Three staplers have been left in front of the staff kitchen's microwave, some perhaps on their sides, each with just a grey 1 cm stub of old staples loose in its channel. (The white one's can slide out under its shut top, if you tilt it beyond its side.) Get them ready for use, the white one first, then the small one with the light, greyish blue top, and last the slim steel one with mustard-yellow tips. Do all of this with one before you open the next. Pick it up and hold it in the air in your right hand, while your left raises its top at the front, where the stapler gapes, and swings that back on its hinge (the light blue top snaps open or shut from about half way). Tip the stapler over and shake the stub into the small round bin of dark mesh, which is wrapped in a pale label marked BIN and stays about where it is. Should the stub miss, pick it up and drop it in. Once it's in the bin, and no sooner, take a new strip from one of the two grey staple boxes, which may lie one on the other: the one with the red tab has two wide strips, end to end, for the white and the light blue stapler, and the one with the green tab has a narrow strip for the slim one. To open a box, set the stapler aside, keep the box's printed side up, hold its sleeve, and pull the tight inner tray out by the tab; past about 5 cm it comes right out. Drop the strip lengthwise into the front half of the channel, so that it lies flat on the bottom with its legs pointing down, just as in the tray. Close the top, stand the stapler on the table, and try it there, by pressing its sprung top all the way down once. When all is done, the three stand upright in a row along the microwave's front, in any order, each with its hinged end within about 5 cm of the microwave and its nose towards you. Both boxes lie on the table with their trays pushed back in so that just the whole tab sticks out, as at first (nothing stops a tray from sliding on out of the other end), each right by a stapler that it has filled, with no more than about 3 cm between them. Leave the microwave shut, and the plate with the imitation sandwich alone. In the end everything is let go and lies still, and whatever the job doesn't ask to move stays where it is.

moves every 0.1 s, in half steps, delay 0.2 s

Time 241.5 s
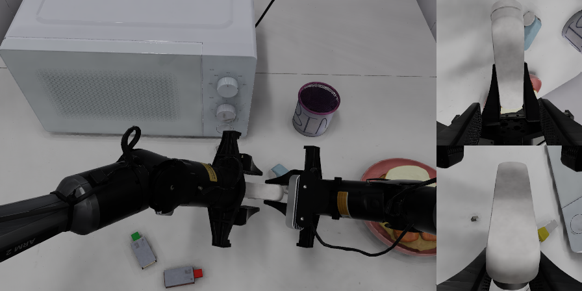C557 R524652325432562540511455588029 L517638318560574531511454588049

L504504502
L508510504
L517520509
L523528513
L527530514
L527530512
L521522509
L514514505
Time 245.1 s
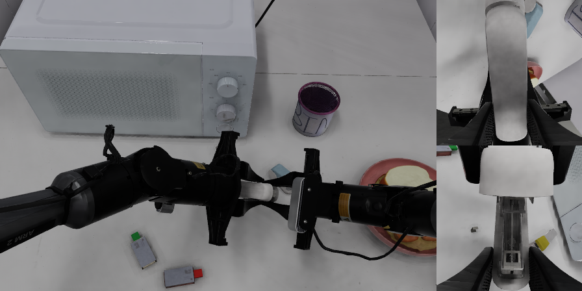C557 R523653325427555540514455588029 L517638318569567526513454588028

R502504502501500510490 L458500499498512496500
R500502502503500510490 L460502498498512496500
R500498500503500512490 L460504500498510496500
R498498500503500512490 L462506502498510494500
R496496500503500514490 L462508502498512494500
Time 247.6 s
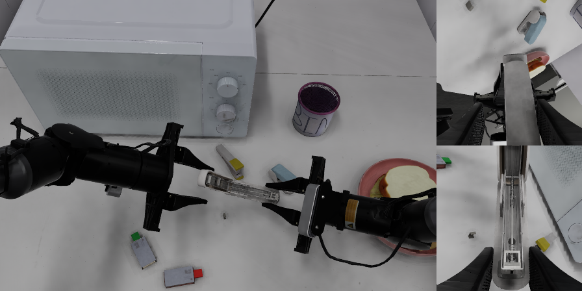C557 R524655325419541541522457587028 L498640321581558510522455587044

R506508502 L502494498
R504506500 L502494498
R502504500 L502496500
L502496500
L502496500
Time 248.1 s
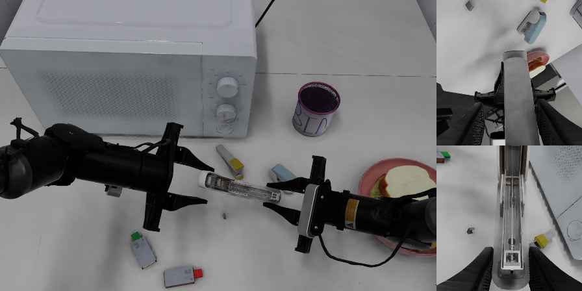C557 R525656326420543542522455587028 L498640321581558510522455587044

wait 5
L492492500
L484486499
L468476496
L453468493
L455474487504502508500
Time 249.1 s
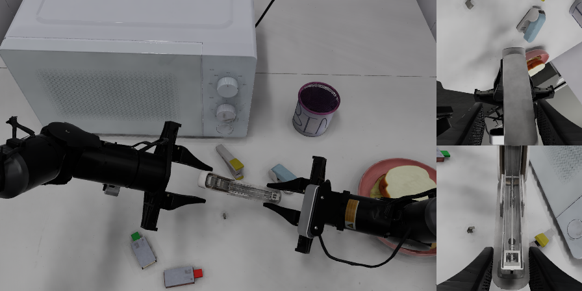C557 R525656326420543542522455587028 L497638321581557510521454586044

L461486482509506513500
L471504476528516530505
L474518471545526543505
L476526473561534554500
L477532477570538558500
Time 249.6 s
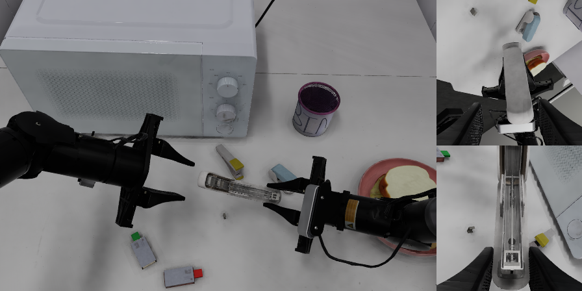C557 R525656326420543542522455587028 L489633319577563512530448580048

L477534481574542558500
L477534485575546556500
R478502501494504500490 L479532487575550552500
R458506504488508499490 L483530489575554550500
R418516507472518500490 L485530489575560546500
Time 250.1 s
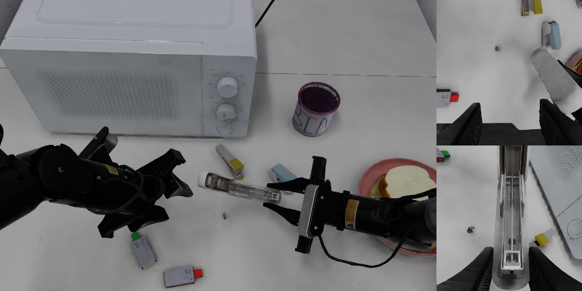C557 R525656325420543542522456587028 L486638312554580525571440537049

R389524513460528498490 L487530489575564544500
R371534514450536499490 L489532489572568540500
R366548512442540497490 L493532486570572538500
R372558510446538497490 L495534482566576534500
R378560507450536497490 L497536478564580532500
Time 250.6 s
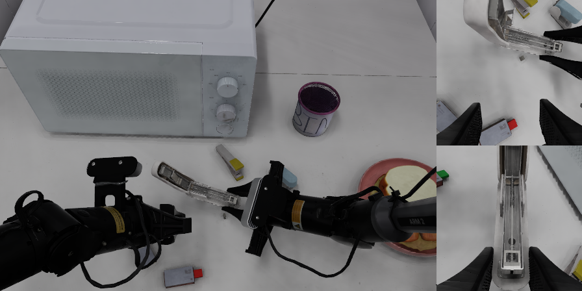C557 R501663325428557540535479591028 L481647308543579543590468469049

R412554507466526498490 L499538478556578527500
R452532507480516499490 L503528478537562516500
R472528508490510501490 L502540472529566516500
R485524511496506500490 L498566458517578515500
R489526511 L493588444509592515500
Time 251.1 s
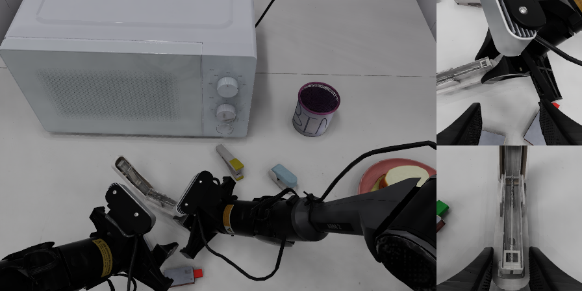C557 R485673324435567536548499588028 L480653305550573547568500427049

R492518508 L492588432492586508500
R490508509 L492580426480574501500
R492504506 L497550444482546497500
R494504504 L502522464488526495500
R494504504 L507502482496512494500
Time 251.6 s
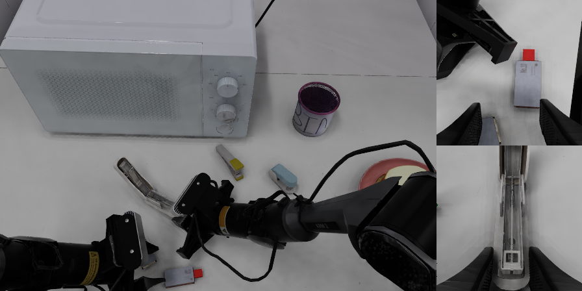C557 R484677325436568537551501586029 L476671295561578514520502402049

R494504504 L509498489498506494500
R494504504 L510498491498504494500
R496502502 L510498491498504494500
R498502500500500500515 L508498494
R500502500500500500515 L504498496
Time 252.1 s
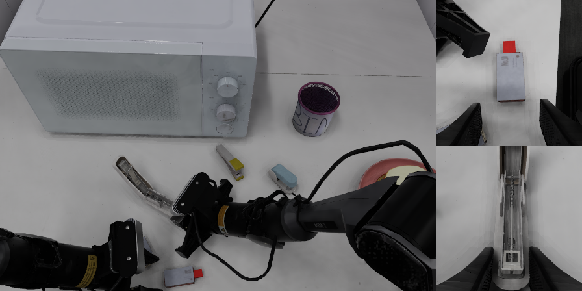C557 R483677326436567537551501586029 L476671293562577511516501401049

R500502500500500500510
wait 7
R508492496
R513486491
R527472484
R537460480
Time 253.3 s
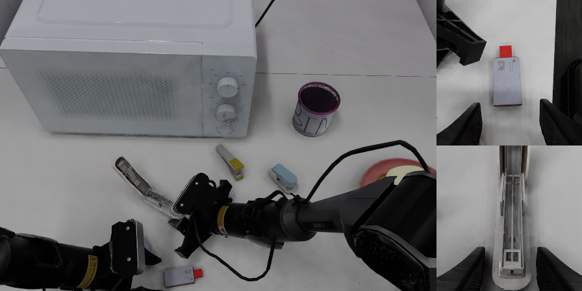C557 R483677326436567537551501586042 L477671293564576510515500401049

R543466483492510496500
R548476491483522491500
R558490501469546480500
R568500504458564472500
R572502506458580470500
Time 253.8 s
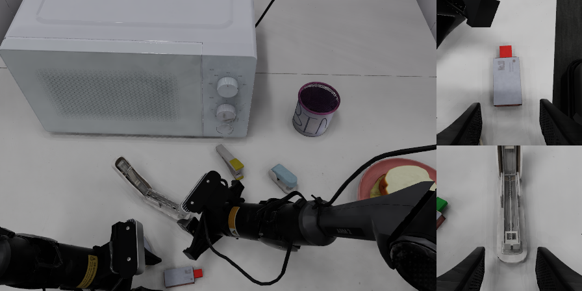C557 R491671323442572538559504580042 L477671293564576510515500401049

R570496506460588470500
R569494508472584472500
R565490508482574473500
R544492505491548483500
R528496502497524488500
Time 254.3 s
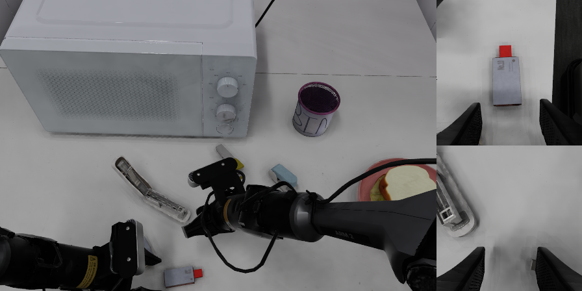C557 R502672324477589539591506540042 L477671293564576510515500401049

R516500501500508492500
R510500501
R508500502
R508500502
R508500502
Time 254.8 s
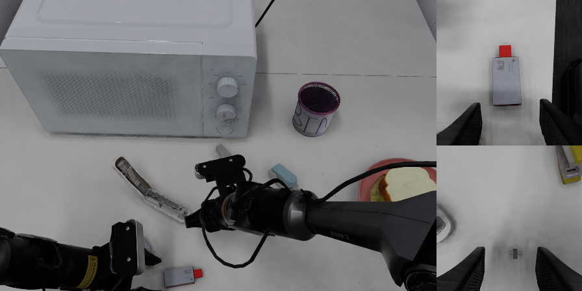C557 R505671324487591539597503526042 L477671293564576510515500401049

R506500502
hold
hold
hold
hold
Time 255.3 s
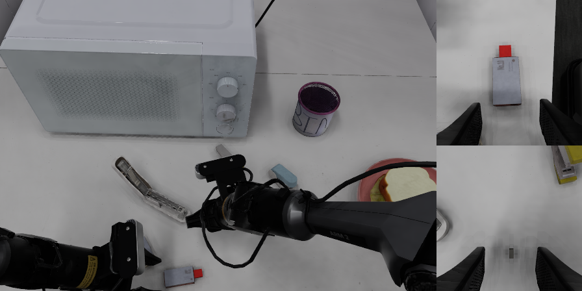C557 R506671324489591539597501526042 L477671293564576510515500401049

R500504500500498500477
R500510500500498500477
R502520500500496500489
R504526500
R502530498
R502530496
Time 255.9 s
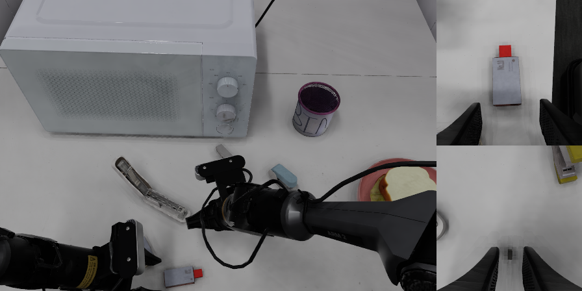C557 R506672324489591540596500527020 L477671293564576510515500401049

R502526496
R502520498
R502514498
R502508498
R502506496
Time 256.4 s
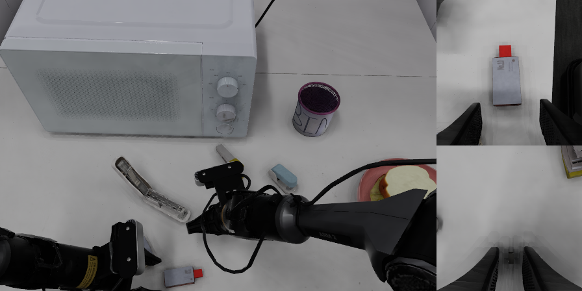C557 R506676324489591540596500527020 L477671293564576510515500401049

R504506496
R504506496
R502504498
R502502500498498502479
R500502500500498502479
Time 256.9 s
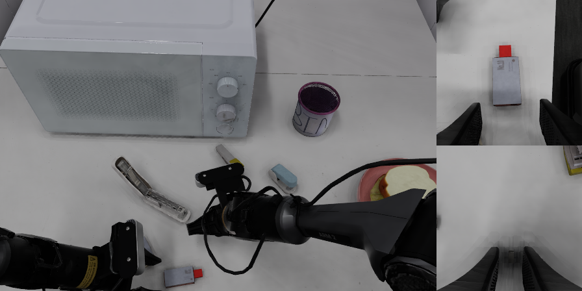C557 R507677324488591539596500528020 L477671293564576510515500401049

R500502500500498500494
hold
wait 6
R502490498
R502480498
R504464502
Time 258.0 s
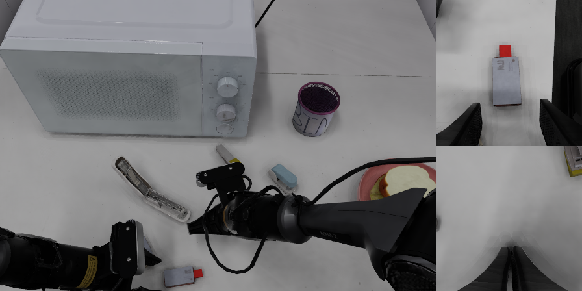C557 R506677324487591539596501529003 L477671293564576510515500401049

R506448508
R524428531502498502497
R537414556504496504497
R559404581506492504497
R570402592506486504497
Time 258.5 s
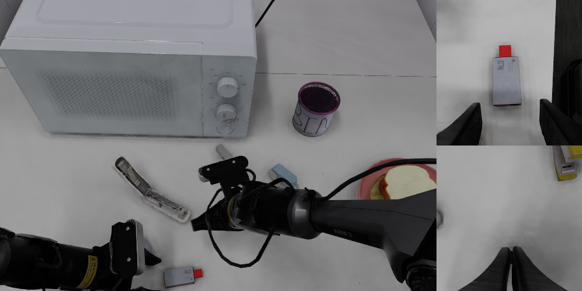C557 R509671325487592538595501531003 L477671293564576510515500401049

R580408601508482504497
R582416603508478504497
R587428607510476505497
R589438609510472505497
R591454613510472505497
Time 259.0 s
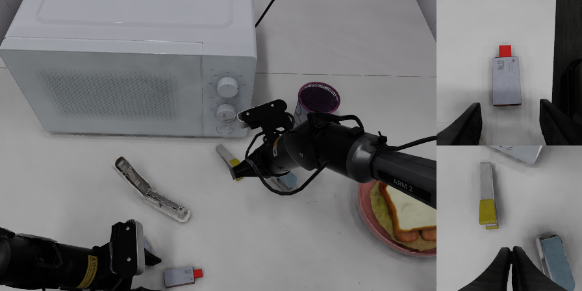C557 R528655347481590539591501541003 L477671293564576510515500401049

R591470613508472504497
R589484613508472504497
R587492613508472504497
R576498604506476504497
R570502594506480502497
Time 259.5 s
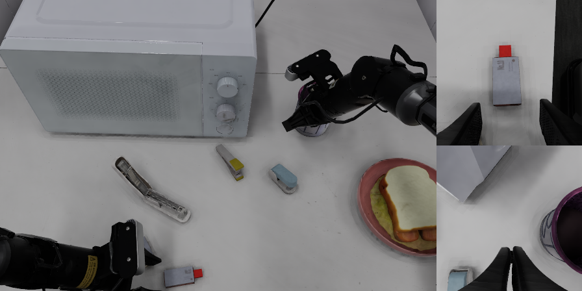C557 R548651371472587540582501557003 L477671293564576510515500401049

R544500562504488502497
R522496535502492502497
R505488516
R496484508
R496482506
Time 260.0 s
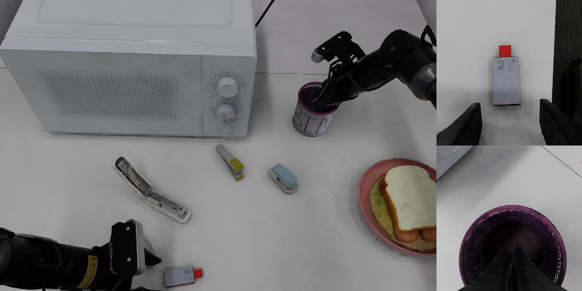C557 R557654383468587538577500564003 L477671293564576510515500401049

R498484506
R498484506
R498484506
R498486506
R500492504
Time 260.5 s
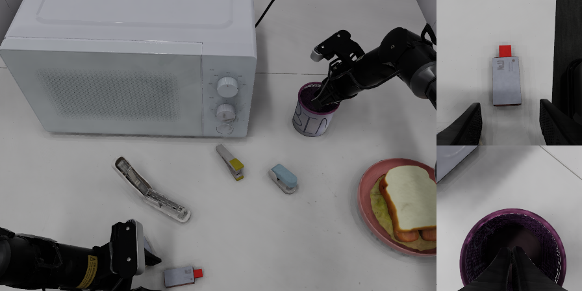C557 R557653383468587538576500565003 L477671293564576510515500401049

R500496502
hold
hold
hold
R500500500500500500525
R500500500500500500525
